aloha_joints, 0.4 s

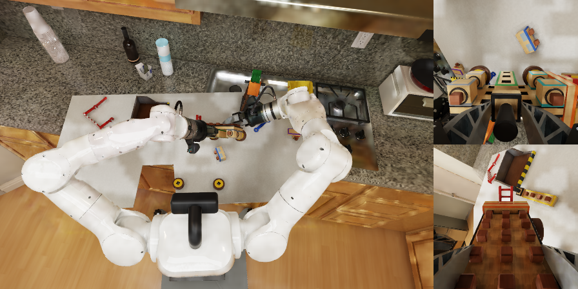R joints -126 59 92 -80 132 40 74, 447 -128 227, 4 86 -51, 38 -48 -79, 78. L joints -49 -48 19 -116 -6 -24 -49, 395 -51 259, 39 -49 -78, 29 87 -39, 31. Camera -117 -39 1085, 48 -3 -88, -3 -100 2
[-0.862, -0.833, 0.336, -2.017, -0.105, -0.420, -0.847, 0.35, -2.192, 1.025, 1.605, -1.396, 2.310, 0.705, 1.297, 0.90]

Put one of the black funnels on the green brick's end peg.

[-0.858, -0.831, 0.339, -2.025, -0.095, -0.401, -0.839, 0.00, -2.192, 1.025, 1.605, -1.396, 2.310, 0.705, 1.297, 0.42]
